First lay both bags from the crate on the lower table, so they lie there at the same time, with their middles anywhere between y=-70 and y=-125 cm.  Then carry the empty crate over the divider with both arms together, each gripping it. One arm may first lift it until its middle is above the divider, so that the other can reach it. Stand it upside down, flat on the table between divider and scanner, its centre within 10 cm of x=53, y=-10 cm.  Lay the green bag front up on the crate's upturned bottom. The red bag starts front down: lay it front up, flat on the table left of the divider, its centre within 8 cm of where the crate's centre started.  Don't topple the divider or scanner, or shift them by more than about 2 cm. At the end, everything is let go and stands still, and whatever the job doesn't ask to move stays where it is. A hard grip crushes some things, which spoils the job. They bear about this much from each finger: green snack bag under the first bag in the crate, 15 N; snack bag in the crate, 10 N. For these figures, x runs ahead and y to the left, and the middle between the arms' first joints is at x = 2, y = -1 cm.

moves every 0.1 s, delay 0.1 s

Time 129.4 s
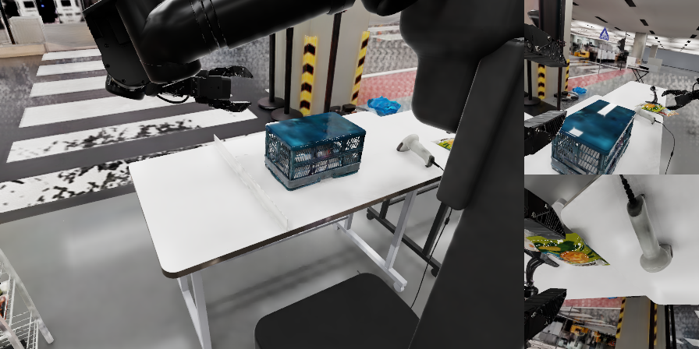C534 R690632519517559579498420561068e706532421 L493577473571526566495595468063e467524369

R551516491493511509500
R542513493494509507500
R530509495496506506500
R523506497498505504500
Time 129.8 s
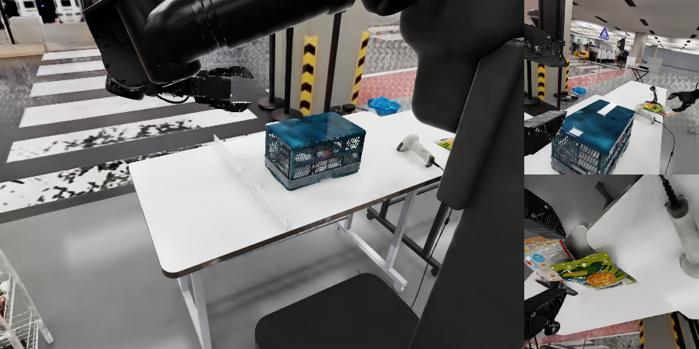C534 R708638515519569570517428567068e707528417 L493577473571526566495595468063e467524369

R512503498499503502500
R504500501
R499499502
hold
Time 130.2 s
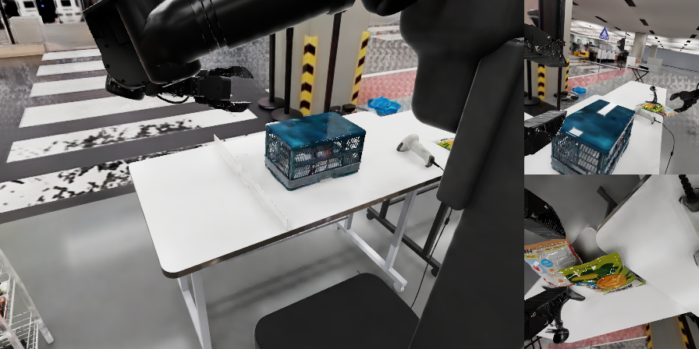C534 R710639515520570569519428567068e706530418 L493577473571526566495595468063e467524369

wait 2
R500511510502496497500
R501523519505492493500
R502525520505492492500
R501526520505492492500
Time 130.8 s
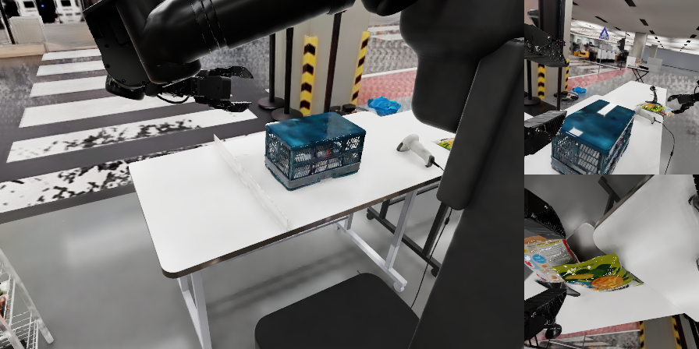C534 R711647521519564575506423564068e703536423 L493577473571526566495595468063e467524369

R501526523506491492500
R501525519505493493500
R503523522504495494500
R503522528504495495500
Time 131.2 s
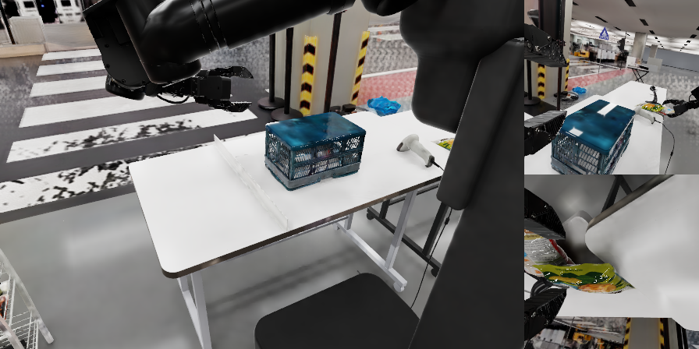C534 R712656528517557580493419559068e696545430 L493577473571526566495595468063e467524369

R502512520502497497500
R503506519
R502506523
R502503520
